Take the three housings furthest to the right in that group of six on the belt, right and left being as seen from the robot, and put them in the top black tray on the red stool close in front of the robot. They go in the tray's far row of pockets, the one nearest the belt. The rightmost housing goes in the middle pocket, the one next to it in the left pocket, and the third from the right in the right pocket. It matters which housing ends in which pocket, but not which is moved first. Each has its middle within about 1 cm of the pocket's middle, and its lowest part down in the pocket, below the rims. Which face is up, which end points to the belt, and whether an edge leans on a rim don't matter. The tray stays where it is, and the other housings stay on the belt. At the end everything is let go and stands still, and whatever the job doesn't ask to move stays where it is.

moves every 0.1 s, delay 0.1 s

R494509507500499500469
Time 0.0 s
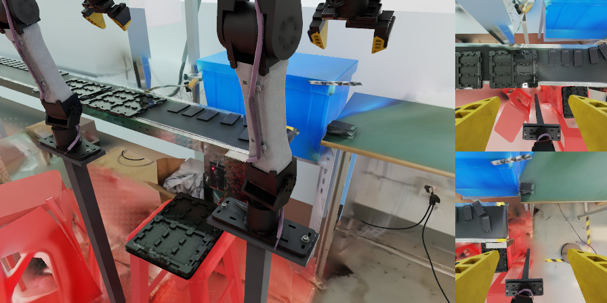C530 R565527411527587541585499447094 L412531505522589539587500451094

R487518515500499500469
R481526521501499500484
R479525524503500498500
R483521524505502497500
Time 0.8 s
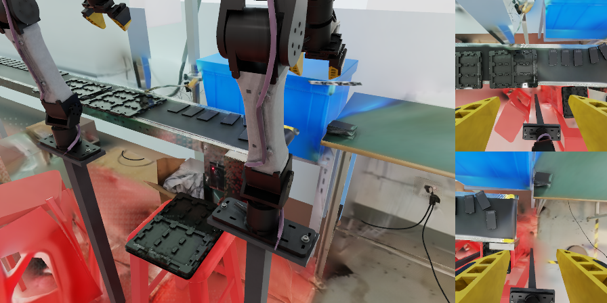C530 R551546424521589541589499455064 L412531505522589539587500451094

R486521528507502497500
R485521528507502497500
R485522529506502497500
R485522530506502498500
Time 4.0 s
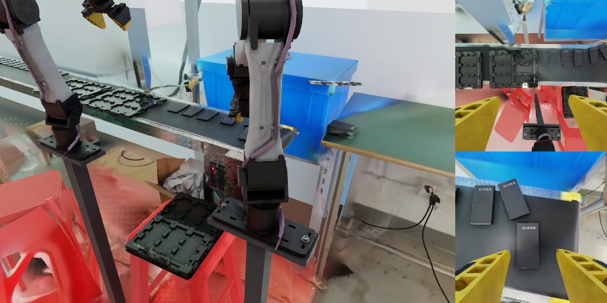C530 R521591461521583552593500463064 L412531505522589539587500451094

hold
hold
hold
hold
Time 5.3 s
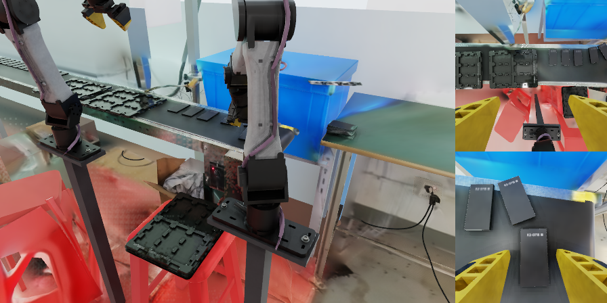C530 R519598465521582553593500463064 L412531505522589539587500451094

R500513495
R500516494
R501517493
R501514492
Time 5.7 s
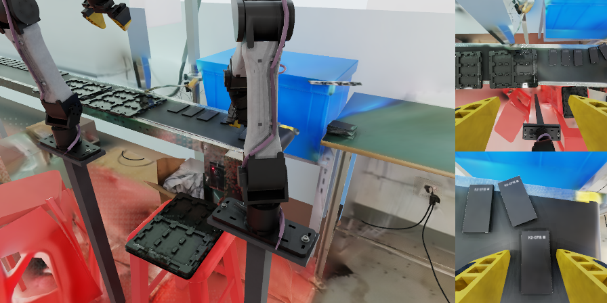C530 R519600466521582553593501463064 L412531505522589539587500451094

R501510492
R501507492
R501507492
R501508492
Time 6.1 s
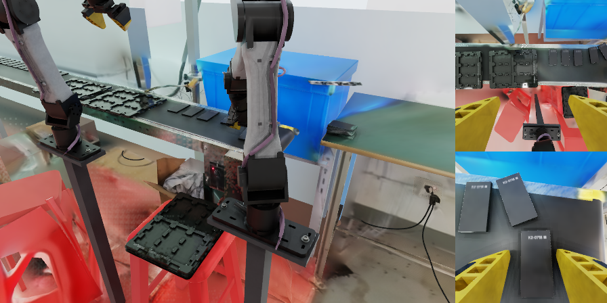C530 R519601466521582553593501463064 L412531505522589539587500451094

R501506493
R500503496
R500501498
hold
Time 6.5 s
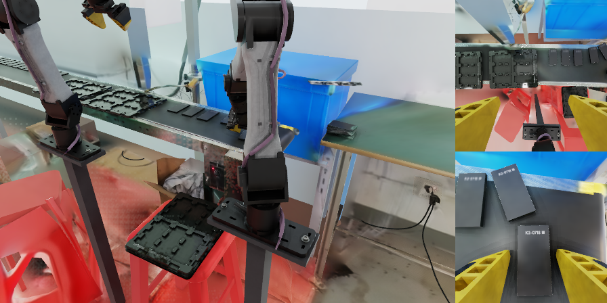C530 R519603464521583552593500462064 L412531505522589539587500451094

hold
hold
R500500500500501500466
R500499500500501500466
R500500500500501500483
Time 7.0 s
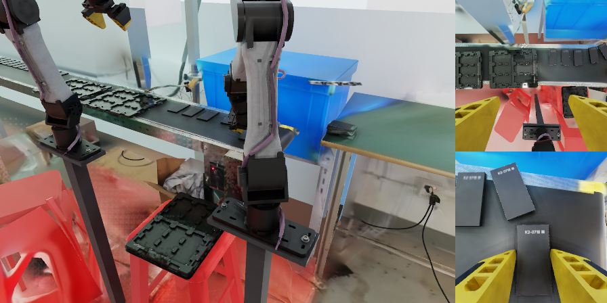C530 R520603464521583552593500462043 L412531505522589539587500451094

R500500500500500500487
R500500500500500500487
R500500500500500500487
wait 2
R500492500
R500485500
R499468499
R497451499
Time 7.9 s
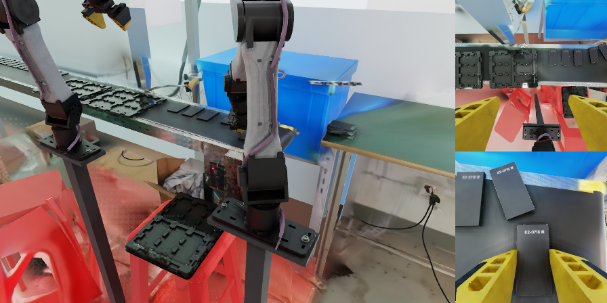C530 R520602463521584550592499462043 L412531505522589539587500451094

R488446493
R479450486503501500490
R475464477
R473480471498503500490
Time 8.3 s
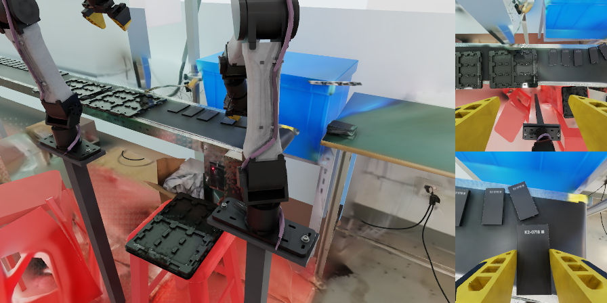C530 R513588461520582553593500464043 L412531505522589539587500451094

R474490468498504500490
R475495465499505500490
R475497463499506499490
R475495465500506500490
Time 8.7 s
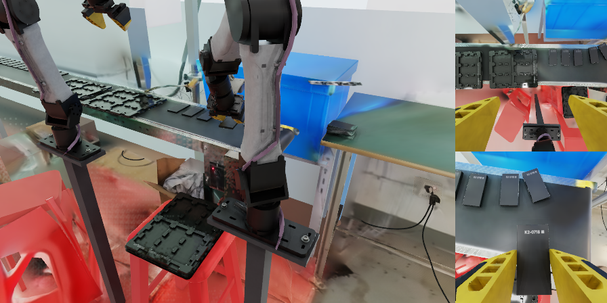C530 R502587451521583551593499464043 L412531505522589539587500451094

R475493467501507500490
R476496467502507500490
R477499467501507499490
R478502467501507499490
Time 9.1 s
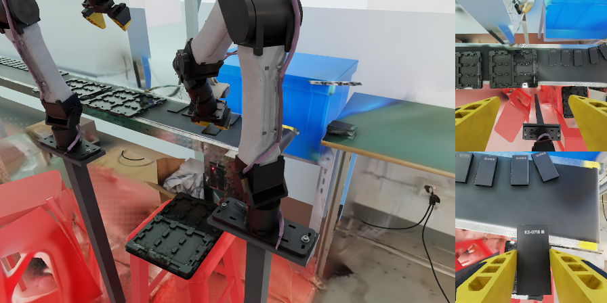C530 R490588441521583551593499463043 L412531505522589539587500451094

R480507469501508499490
R482512470501508499490
R483518471500508498490
R486527474500507497490
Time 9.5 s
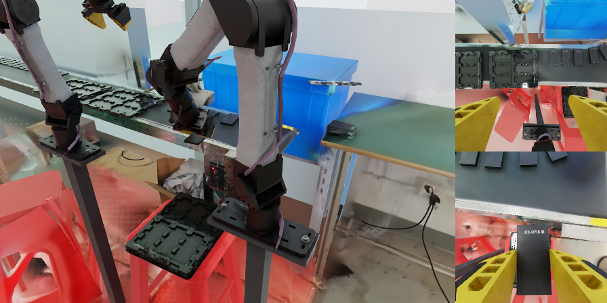C530 R480591432521583552592501460043 L412531505522589539587500451094

R489533478500507497490
R491535481500507498490
R492536488502506499490
R493537493503505500490
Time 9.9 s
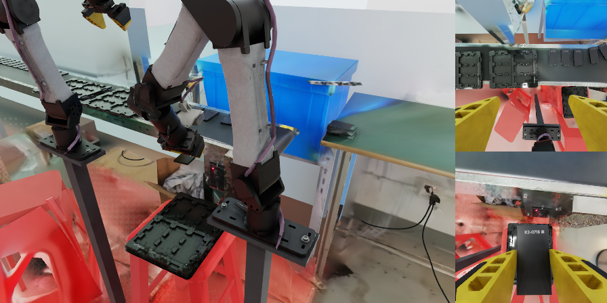C530 R474602424525584549590498457043 L412531505522589539587500451094

R495540496503505500490
R498541500503504500490
R499541503503503500490
R500541505503502501490
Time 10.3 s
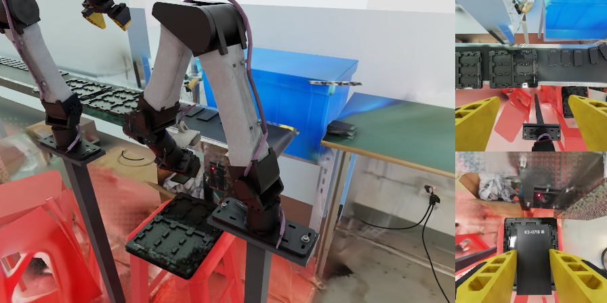C530 R473617422527584548589498455043 L412531505522589539587500451094

R500541507503501501490
R501540508503501501490
R501535508503501500490
R501528508503500500490
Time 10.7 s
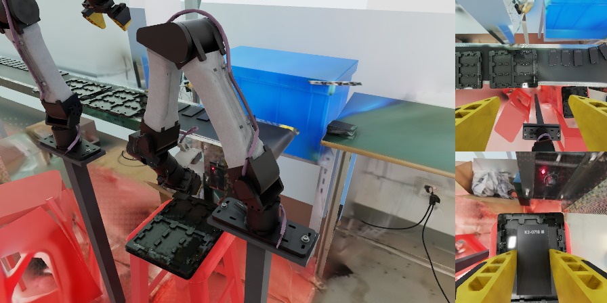C530 R473631423526584548589499454043 L412531505522589539587500451094

R502522508
R502517508
R503514507
R504512507
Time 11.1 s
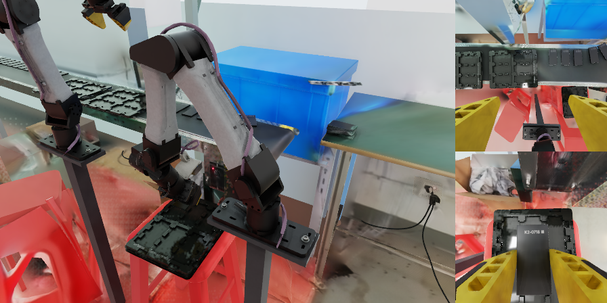C530 R472638423524583550589501455043 L412531505522589539587500451094

R505510506
R505509507
R504508507
R504509506
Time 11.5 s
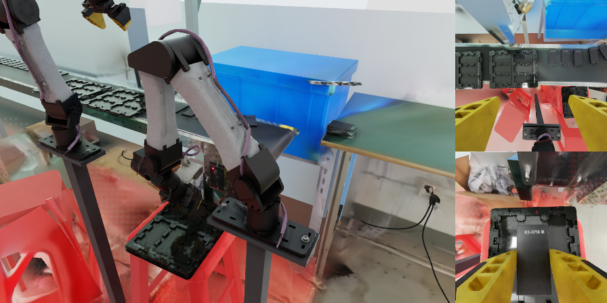C530 R472641423524583550589501455043 L412531505522589539587500451094

R505508506
R505505505
R506502505500501497490
R505500505
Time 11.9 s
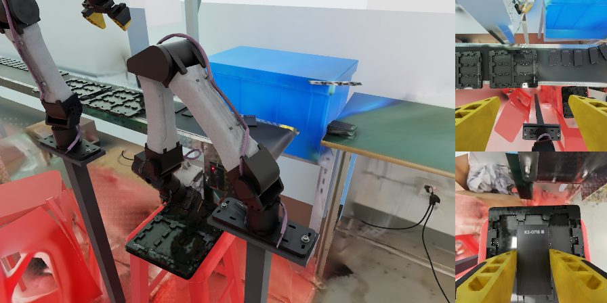C530 R472643424524583550589502455043 L412531505522589539587500451094

R505500504500501497490
R506501503500500497490
R507501503500500497490
R507501502500500497490
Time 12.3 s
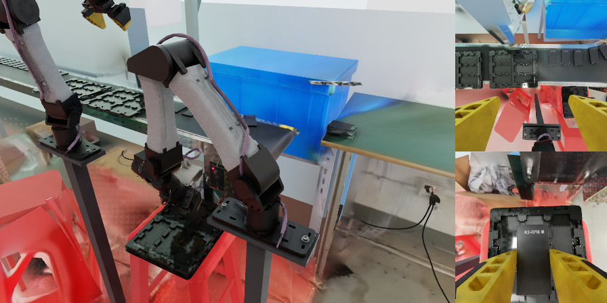C530 R472643425524583550589502454043 L412531505522589539587500451094

R505501501
R502500500
hold
hold
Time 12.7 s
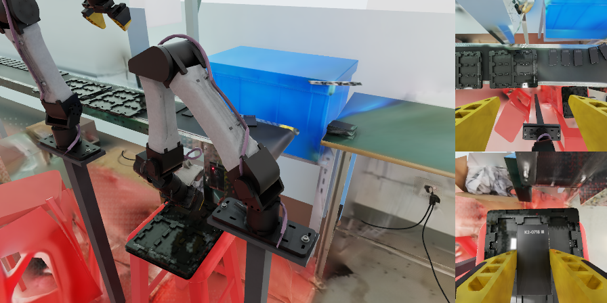C530 R473643425526582551589500454043 L412531505522589539587500451094

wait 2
R502509503
R503517506
R503517506
R501515506
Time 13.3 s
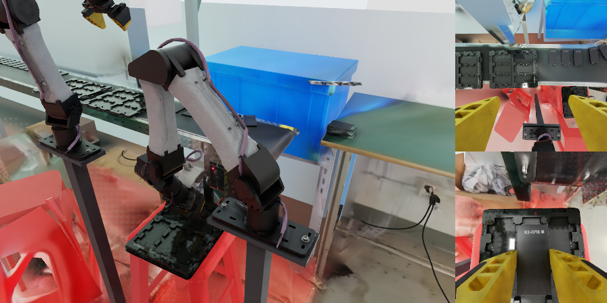C530 R475647425528582549589497454043 L412531505522589539587500451094

R497512506502500503490
R495512507502500504490
R496511506502501503490
R497509506501501503490
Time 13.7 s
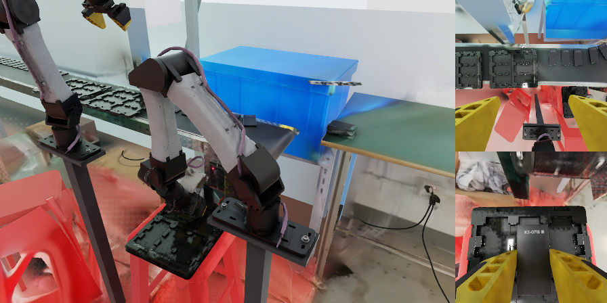C530 R476651426528582550589498454043 L412531505522589539587500451094

R496508505501501503490
R497508504
R498509502
R498507501
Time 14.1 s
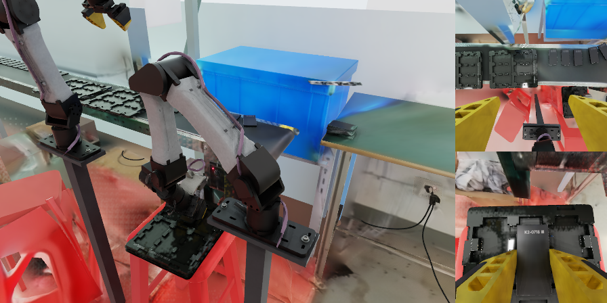C530 R475654427527582550589498454043 L412531505522589539587500451094

R498504502
R497502502
R497501503
R497501502
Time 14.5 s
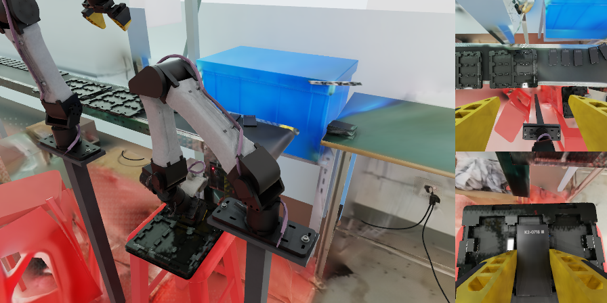C530 R475655427527582550589499454043 L412531505522589539587500451094

R498501501
R498501501
hold
hold
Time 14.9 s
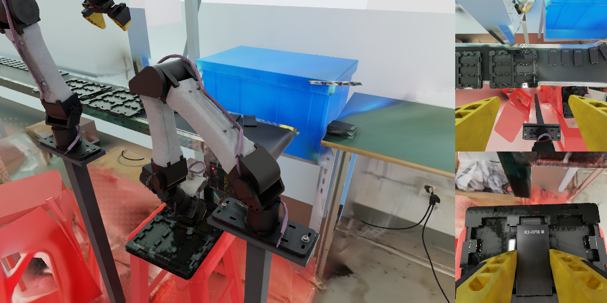C530 R475655428527582551589500454043 L412531505522589539587500451094

hold
hold
R499501498
R499501498
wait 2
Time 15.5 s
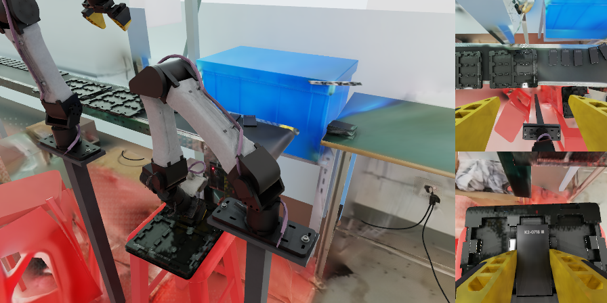C530 R475655428526582550589500454043 L412531505522589539587500451094

hold
R500500500500499500514
R500500500500499500508
R500500500500500500505
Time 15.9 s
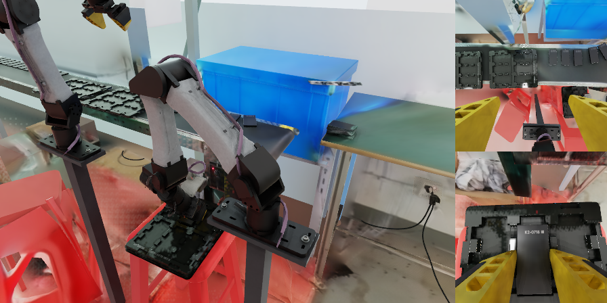C530 R475655428526582550589500454053 L412531505522589539587500451094

hold
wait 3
R500489499
R500478498
R498456496
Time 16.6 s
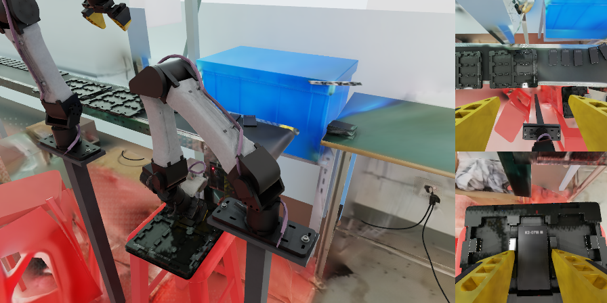C530 R476655427527583549589499454051 L412531505522589539587500451094

R493435497
R489422499
R490420495
R497424488499499498500
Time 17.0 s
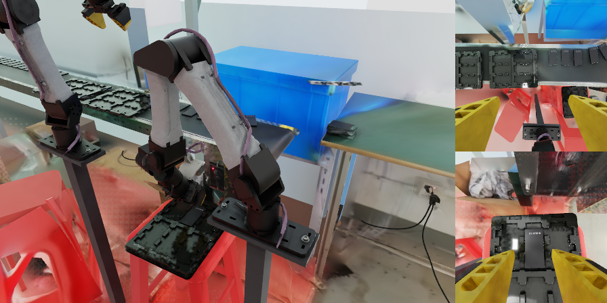C530 R472633428523582552589505454051 L412531505522589539587500451094

R505427484497499496500
R512427487497497495500
R515427492497495494500
R521429504497492495500
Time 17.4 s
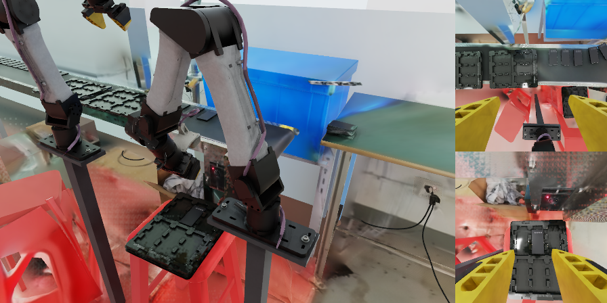C530 R471610426521582553590505456051 L412531505522589539587500451094

R525432515497490495500
R530446524498490496500
R529460527498489496500
R525471527498487497500
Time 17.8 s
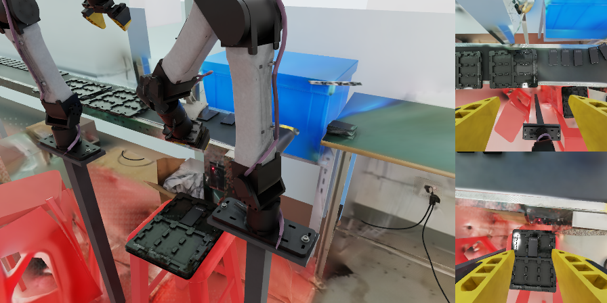C530 R481594433521582553592502461051 L412531505522589539587500451094

R514479520498489498500
R512480525501488500500
R512480531502488502500
R516480538503488503500
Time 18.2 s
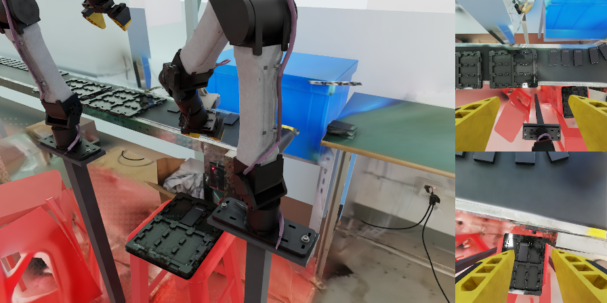C530 R489593438520585549595495469051 L412531505522589539587500451094

R512479534505491503500
R509481536506489503500
R510486537505488503500
R514489543505488503500
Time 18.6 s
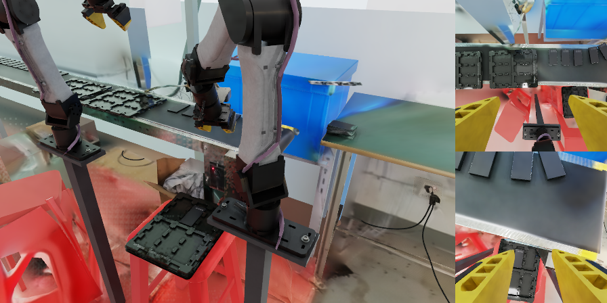C530 R496591447516585550597496475051 L412531505522589539587500451094

R512489537505491503500
R510489537505490503500
R511489539506489503500
R515489545506488503500
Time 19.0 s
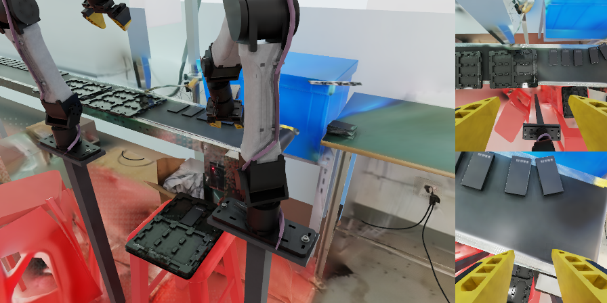C530 R503592456512586550598497481051 L412531505522589539587500451094

R513489538506491502500
R513488538506491502500
R512488539506490502500
R514489542506491502500
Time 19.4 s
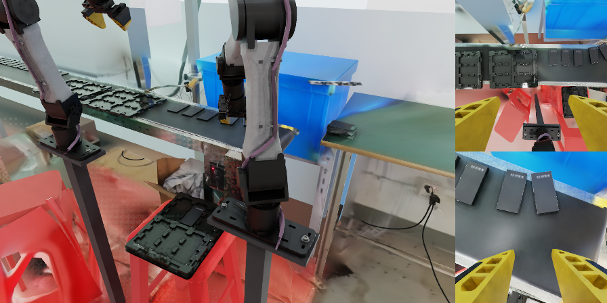C530 R510593465509586551599498486051 L412531505522589539587500451094

R515489538506492502500
R511488532506493501500
R506488527506494501500
R504488525506495501500
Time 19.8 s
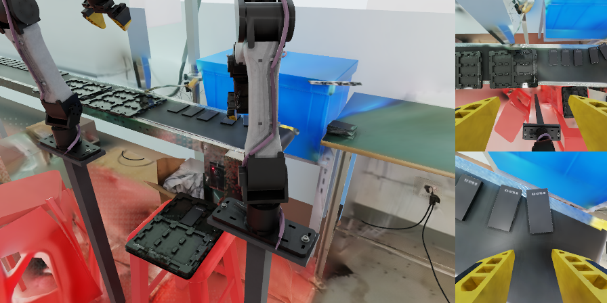C530 R516594473506585552600499490051 L412531505522589539587500451094

R505488522505496502500
R505488521505497502500
R504488519505497502500
R503489517504497501500
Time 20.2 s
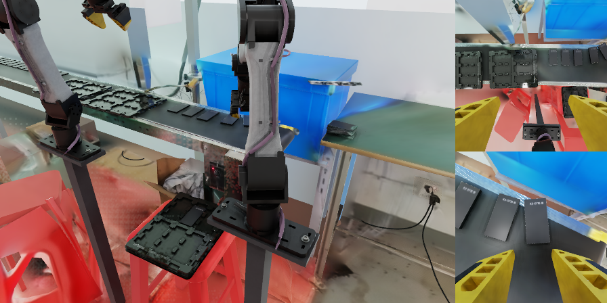C530 R519594477505585553600499492051 L412531505522589539587500451094

R503490515504497501500
R504490515504498501500
R503490513503498501500
R501490511503499501500
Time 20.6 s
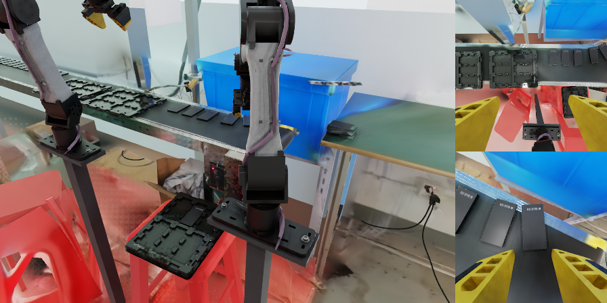C530 R520594479505585553600499493051 L412531505522589539587500451094

R499490509503498501500
R498490507503499502500
R498490507503499502500
R498490508504499502500
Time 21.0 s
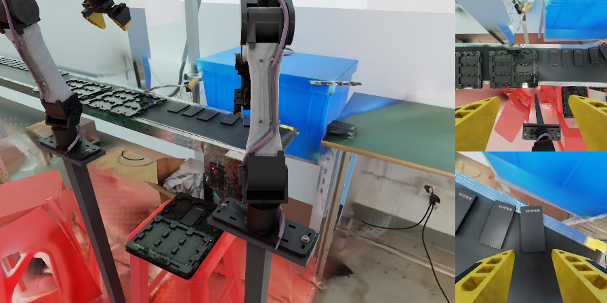C530 R520594480504585553600499493051 L412531505522589539587500451094

R499491507503499501500
R500493505
R500494504
R500497502
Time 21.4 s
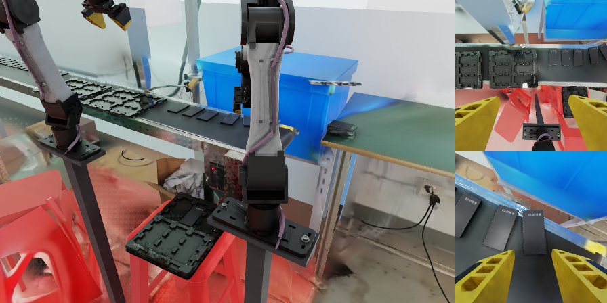C530 R520592481503584555600500494051 L412531505522589539587500451094

hold
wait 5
R501507504501499500508
R502513507501498500508
R503515506501498500505
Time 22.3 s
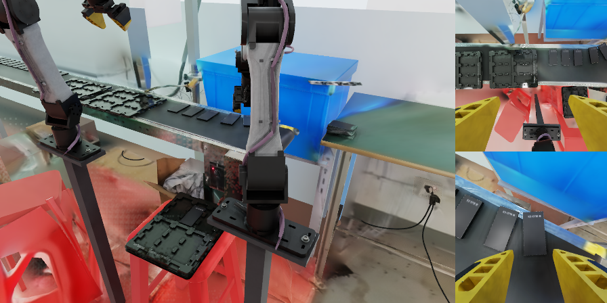C530 R520592483503583556600500495059 L412531505522589539587500451094

R502520504
R501520503
R500520502
R500521500
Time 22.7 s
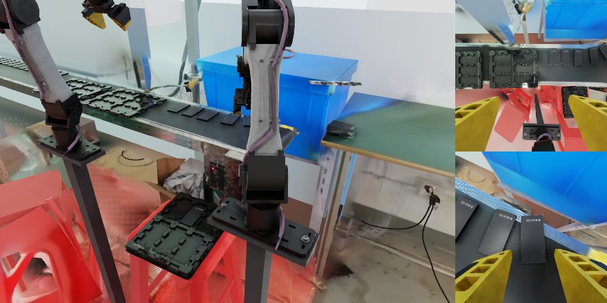C530 R521595485502582557600500496059 L412531505522589539587500451094

R500519499
R500519497
R500520496
R500521495497499500500
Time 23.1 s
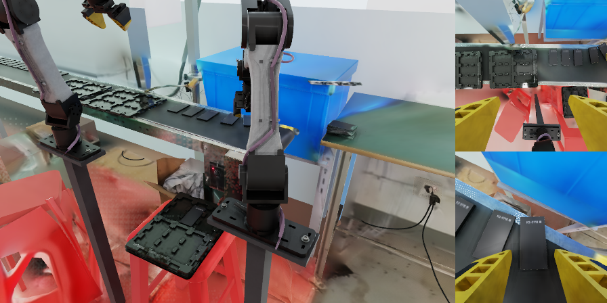C530 R521597486502581558600500496059 L412531505522589539587500451094

R500522494496499500500
R500519493496499501500
R500517493497500501500
R500514493497500501500
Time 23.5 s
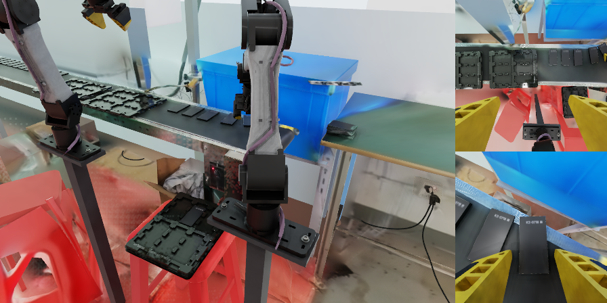C530 R521599486502582558600500497059 L412531505522589539587500451094

R500514493497500500500
R500514492496500500500
R500514492496500500500
R500513493497500500500
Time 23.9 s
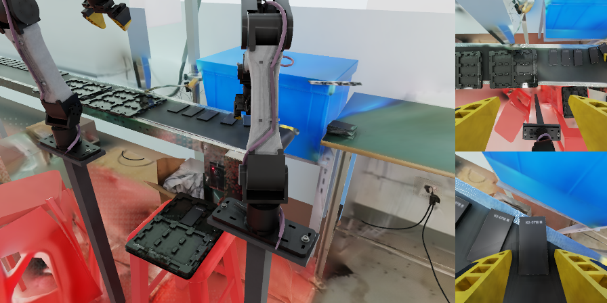C530 R521600486502582557600500497059 L412531505522589539587500451094

R500510494
R500504497
hold
R500497502
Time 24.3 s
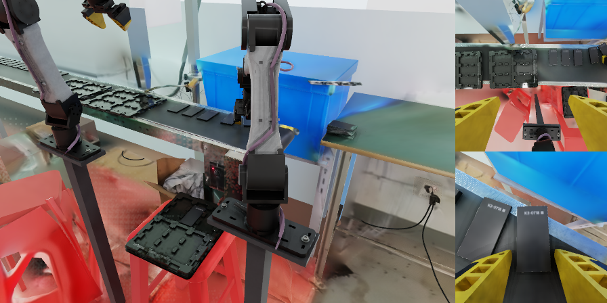C530 R521603484502583555600500497059 L412531505522589539587500451094

R500498502
R500498501
R500498501
R500498501
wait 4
R500499501500500500471
R500499501500500500471
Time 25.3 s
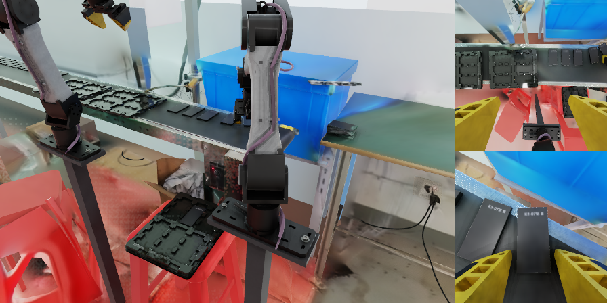C530 R521603484502583556600500497046 L412531505522589539587500451094

R500499501500500500484
R500499501500500500487
R500499501500500500487
R500499501500500500487
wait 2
R500491500
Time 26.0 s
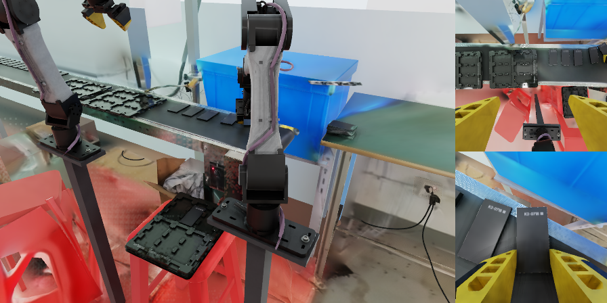C530 R521603484502583556600500497043 L412531505522589539587500451094

R500485500
R498468498
R497451497
R487448487501502500490
